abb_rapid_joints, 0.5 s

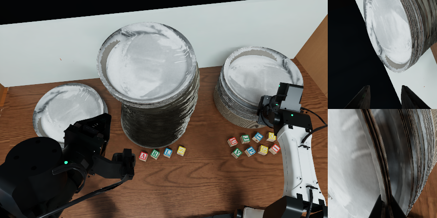R joints -20 86 75 -41 -4 89, 380 -382 220, 59 -18 -79, -75 25 -62, 4. L joints -34 76 130 -79 -10 100, 239 127 521, 84 -33 -42, -28 39 -88, 31. Camera 54 11 912, 46 -3 -89, -10 -99 -2
T_ROB_R: MoveAbsJ [-20.4,85.9,75.0,-41.1,-3.7,88.9], vmax, fine, tool0;
T_ROB_R: g_MoveTo 4.5;
T_ROB_L: MoveAbsJ [-34.0,75.8,130.1,-79.4,-9.8,100.0], vmax, fine, tool0;
T_ROB_L: g_MoveTo 30.9;

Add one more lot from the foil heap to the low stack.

T_ROB_R: MoveAbsJ [-20.1,85.2,74.1,-40.7,-3.1,89.5], vmax, fine, tool0;
T_ROB_R: g_MoveTo 0.6;
T_ROB_L: g_MoveTo 31.6;
